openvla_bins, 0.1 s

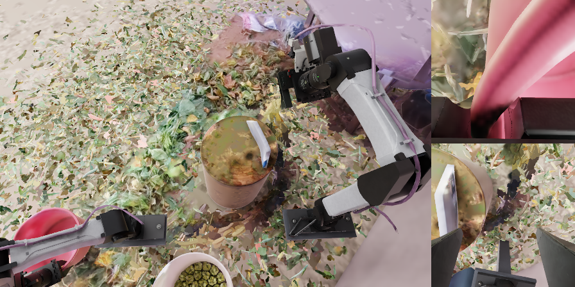R 247 -130 754, -13 -1 99, 96 -25 12, 86. L -571 474 949, -5 21 98, -40 -90 18, 13. Camera 1141, 0 -47 -88

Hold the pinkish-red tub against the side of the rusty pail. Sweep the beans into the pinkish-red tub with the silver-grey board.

128 128 128 128 128 128 255 128 128 128 128 128 127 0
